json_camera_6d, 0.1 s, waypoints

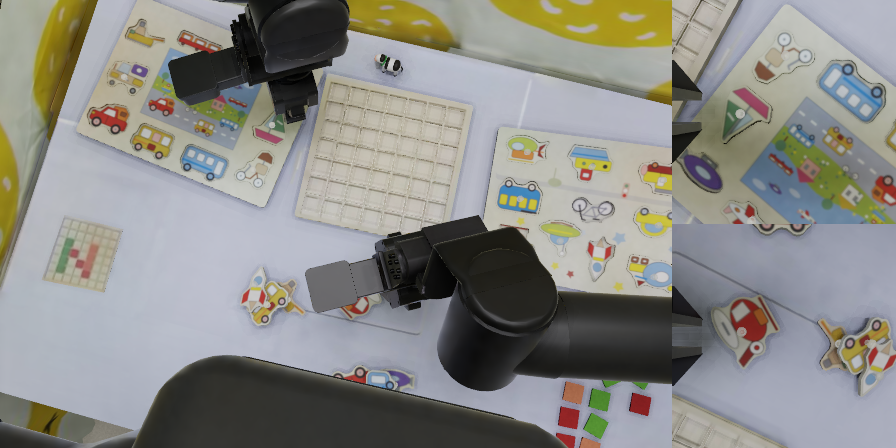R 68 71 760, -16 19 97, -25 -96 15, 16. L -61 -160 783, -4 18 98, -28 -95 16, 17. Camera 821, 0 -16 -99
{"right": {"position": [0.068, 0.071, 0.760], "rotation": [-0.955, 0.215, -0.204, -0.248, -0.957, 0.151], "gripper": 0.016}, "left": {"position": [-0.061, -0.160, 0.783], "rotation": [-0.958, 0.272, -0.088, -0.283, -0.946, 0.160], "gripper": 0.017}}

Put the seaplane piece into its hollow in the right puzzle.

{"right": {"position": [0.055, 0.081, 0.773], "rotation": [-0.953, 0.219, -0.211, -0.253, -0.955, 0.153], "gripper": 0.017}, "left": {"position": [-0.061, -0.161, 0.783], "rotation": [-0.957, 0.276, -0.090, -0.287, -0.946, 0.153], "gripper": 0.017}}
